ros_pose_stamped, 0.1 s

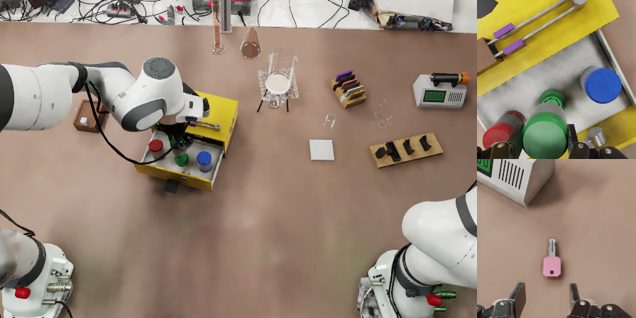R 508 -990 80, 38 23 -90, 51 -86 0, 48. L 349 141 166, 0 0 -100, -69 -72 0, 46. Camera -198 -30 1184, 44 -1 -90, 2 -100 2
right_pose: {position: {x: 0.5077, y: -0.9904, z: 0.0801}, orientation: {x: -0.940, y: -0.257, z: -0.218, w: 0.062}}
right_gripper: {position: 0.0476}
left_pose: {position: {x: 0.3490, y: 0.1408, z: 0.1664}, orientation: {x: -0.927, y: 0.375, z: -0.001, w: 0.001}}
left_gripper: {position: 0.0462}

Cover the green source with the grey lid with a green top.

right_pose: {position: {x: 0.5153, y: -0.9860, z: 0.0697}, orientation: {x: -0.940, y: -0.256, z: -0.217, w: 0.061}}
right_gripper: {position: 0.0479}
left_pose: {position: {x: 0.3484, y: 0.1403, z: 0.1592}, orientation: {x: -0.927, y: 0.374, z: -0.001, w: 0.001}}
left_gripper: {position: 0.0055}
